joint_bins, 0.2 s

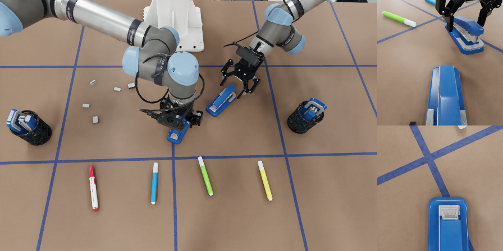R joints 29 -34 67 -83 110 92, 476 19 32, 0 0 -100, -42 -91 0, 82. L joints -11 -96 -93 -162 -70 -36, 348 213 21, 50 -50 -71, -71 -70 0, 82. Camera 852 -10 807, -42 6 -91, 5 100 5

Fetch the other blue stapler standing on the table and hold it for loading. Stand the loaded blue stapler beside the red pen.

128 128 125 131 127 128 228 128 128 128 128 128 128 122
